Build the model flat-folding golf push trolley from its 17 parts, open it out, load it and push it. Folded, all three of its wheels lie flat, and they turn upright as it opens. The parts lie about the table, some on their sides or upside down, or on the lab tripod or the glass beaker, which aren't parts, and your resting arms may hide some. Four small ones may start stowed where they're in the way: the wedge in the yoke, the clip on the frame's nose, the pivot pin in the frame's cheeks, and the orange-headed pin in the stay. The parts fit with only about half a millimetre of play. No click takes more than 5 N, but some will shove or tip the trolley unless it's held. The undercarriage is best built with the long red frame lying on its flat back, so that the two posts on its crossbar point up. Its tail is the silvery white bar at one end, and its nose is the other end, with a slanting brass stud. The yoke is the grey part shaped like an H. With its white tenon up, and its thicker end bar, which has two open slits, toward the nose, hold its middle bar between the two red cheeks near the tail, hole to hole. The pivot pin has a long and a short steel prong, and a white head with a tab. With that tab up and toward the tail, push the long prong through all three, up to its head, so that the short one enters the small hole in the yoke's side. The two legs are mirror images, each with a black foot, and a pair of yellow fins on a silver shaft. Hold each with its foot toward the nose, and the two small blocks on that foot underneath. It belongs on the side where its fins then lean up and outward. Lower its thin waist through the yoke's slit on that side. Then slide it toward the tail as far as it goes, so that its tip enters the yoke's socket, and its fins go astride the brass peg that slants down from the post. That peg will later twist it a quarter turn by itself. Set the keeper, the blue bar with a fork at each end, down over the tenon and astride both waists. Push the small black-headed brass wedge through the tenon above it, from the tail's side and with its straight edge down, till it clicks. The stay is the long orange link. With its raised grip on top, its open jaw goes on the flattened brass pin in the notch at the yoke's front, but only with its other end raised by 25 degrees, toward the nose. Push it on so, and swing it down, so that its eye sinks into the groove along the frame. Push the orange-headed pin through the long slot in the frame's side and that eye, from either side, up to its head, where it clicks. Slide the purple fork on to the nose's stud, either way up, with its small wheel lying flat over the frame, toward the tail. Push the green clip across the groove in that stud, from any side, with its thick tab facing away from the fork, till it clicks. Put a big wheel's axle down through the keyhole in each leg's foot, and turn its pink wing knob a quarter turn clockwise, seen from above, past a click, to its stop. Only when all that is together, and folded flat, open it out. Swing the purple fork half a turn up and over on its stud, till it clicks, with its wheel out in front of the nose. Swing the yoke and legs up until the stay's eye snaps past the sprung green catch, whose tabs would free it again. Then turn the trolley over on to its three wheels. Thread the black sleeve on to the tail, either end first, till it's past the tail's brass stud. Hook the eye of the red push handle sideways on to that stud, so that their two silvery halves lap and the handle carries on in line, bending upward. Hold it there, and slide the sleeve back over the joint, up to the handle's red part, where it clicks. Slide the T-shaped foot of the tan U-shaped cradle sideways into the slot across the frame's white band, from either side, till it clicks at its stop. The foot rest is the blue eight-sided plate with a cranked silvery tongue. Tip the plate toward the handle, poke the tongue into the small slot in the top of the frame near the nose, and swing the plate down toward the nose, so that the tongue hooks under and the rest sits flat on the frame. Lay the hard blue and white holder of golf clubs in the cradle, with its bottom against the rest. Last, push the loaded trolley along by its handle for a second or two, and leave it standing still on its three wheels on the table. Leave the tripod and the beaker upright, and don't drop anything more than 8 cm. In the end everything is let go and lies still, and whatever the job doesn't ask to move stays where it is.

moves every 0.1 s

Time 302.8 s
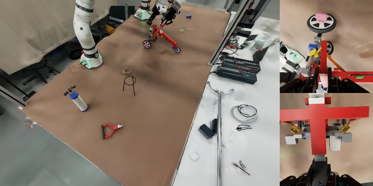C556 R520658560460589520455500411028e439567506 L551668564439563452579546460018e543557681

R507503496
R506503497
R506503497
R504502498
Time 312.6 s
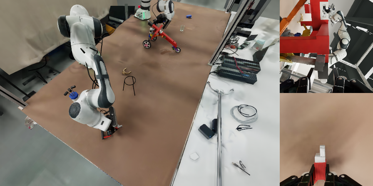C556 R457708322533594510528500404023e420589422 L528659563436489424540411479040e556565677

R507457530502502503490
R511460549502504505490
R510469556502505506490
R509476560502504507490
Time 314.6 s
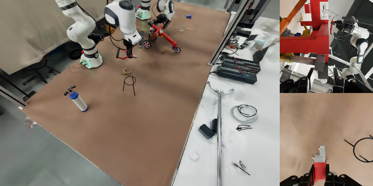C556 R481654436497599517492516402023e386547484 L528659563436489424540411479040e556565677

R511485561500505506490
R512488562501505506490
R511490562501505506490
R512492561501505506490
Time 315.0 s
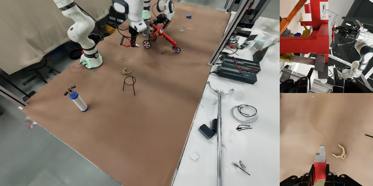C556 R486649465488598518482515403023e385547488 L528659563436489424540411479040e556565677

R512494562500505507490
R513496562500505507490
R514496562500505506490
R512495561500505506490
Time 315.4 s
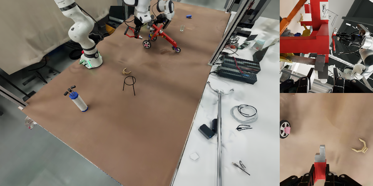C556 R492647491481596518474513404023e391547489 L528659563436489424540411479040e556565677

R511494561500504507490
R513495562500504507490
R514495562500505507490
R513495561500505507490
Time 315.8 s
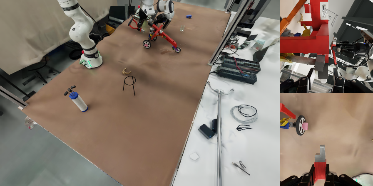C556 R497646517473594520466510406023e401548490 L528659563436489424540411479040e556565677

R512494562500505506490
R512495562499504506490
R512495562499504507490
R513496562499504507490
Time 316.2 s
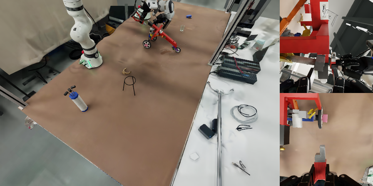C556 R502645544466592521459506409023e415552492 L528659563436489424540411479040e556565677

R514497559499504507490
R511507548498503505490
R509517538498502504490
R505515518
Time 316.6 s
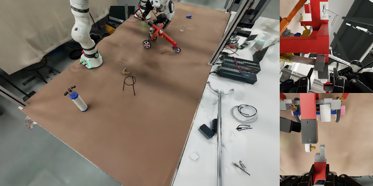C556 R506650563460589521456501410023e429558495 L528659563436489424540411479040e556565677

R503506506
R500496498
R498497499
R498499500
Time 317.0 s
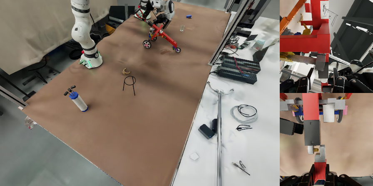C556 R507650563460589521455501411023e431559496 L528659563436489424540411479040e556565677

hold
hold
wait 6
L496500497
L493500493
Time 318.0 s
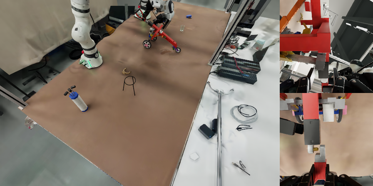C556 R507650563460589521455501411023e431559496 L527659562436489424540411479040e556565677

L488499486
L485499481501500500500
L489499485
L496500492
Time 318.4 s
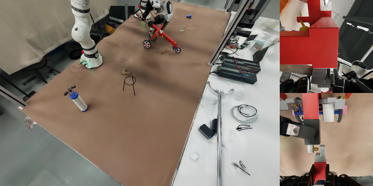C556 R507650563460589521455501411023e431559496 L522658557435489425540411478040e555566674

L502500499
hold
hold
hold
L500500500500500501460
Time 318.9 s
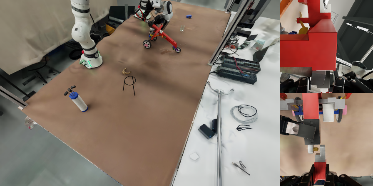C556 R507650563460589521455501411023e431559496 L522658557435489424540411478039e555566674

L500500500500500501460
L500500499500500500462
L500500499500500500471
L500500499500500500476
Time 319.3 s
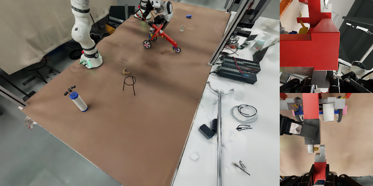C556 R507650563460589521455501411023e431559496 L522658556435489424541411478024e555566674

L500500500500500500476
L500500500500500500476
hold
R500501500
R500501500499499501490
hold
R501500502
R501500502
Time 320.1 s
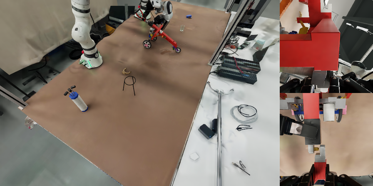C556 R507650563459589520456500410023e432560496 L522658556435489424541411478024e555566674

R501500503
R501501503
R501502502
R501501501
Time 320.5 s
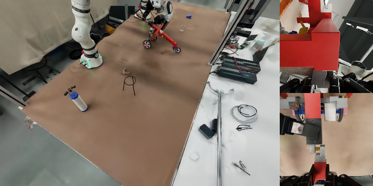C556 R507650564459589520456500410023e432560496 L522658556435489424541411478024e555566674

R502500501
R502499501
hold
R499499501
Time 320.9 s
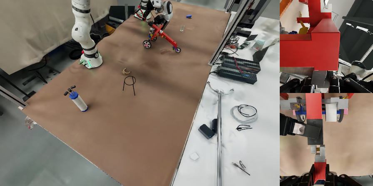C556 R508650564459589520456500410023e433561496 L522658556435489424541411478024e555566674

R499500501
hold
R501500501
R501500502
R502500504
R502500505
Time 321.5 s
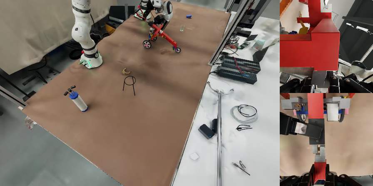C556 R508650566459589520456500410023e433561496 L522658556435489424541411478024e555566674

R503500505
R502500502
hold
hold
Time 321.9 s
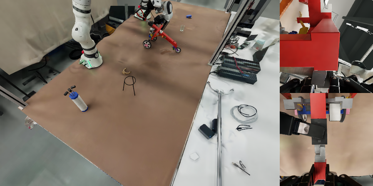C556 R508650566459589520456500410023e434561497 L522658556435489424541411478024e555566674

hold
L498499501
L496498502
L494497502
L493496503
L494496502
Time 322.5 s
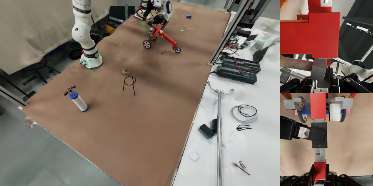C556 R508650566459589520456500410023e434562497 L521657557435489424541411478024e554565675

L494497502
L495498501
L497498501
L497499500
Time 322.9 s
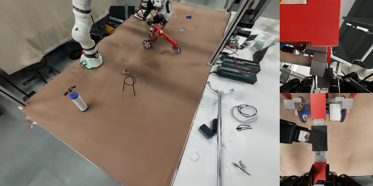C556 R508650566459589520456500410023e434562497 L520657558436489424541411478024e553564675

L498499500
L498499500
L498499500
L498499500
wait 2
R499500499 L497499501
R499500498 L495498502
R499500498 L494497502
L495497502
L496498502
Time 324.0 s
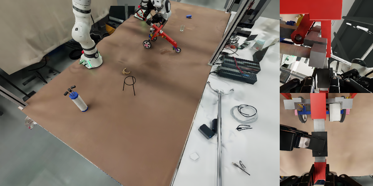C556 R508650566459589520456500410023e434561497 L518655559435489424541411478024e552563676

L496498503
L497499502
hold
hold
